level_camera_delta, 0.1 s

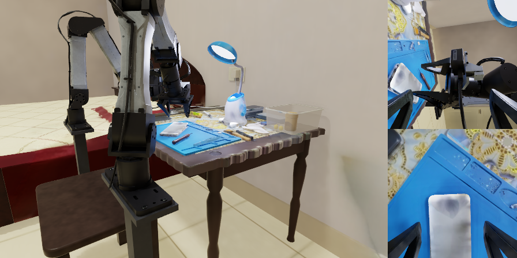R -59 179 859, 12 92 38, 96 -1 -28, 71. L -111 92 970, 74 9 -67, -2 -99 -15, 86. Camera 241, 0 27 96, 100 0 0

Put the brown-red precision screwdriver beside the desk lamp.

R505480465498508491500 L500500500500500500501
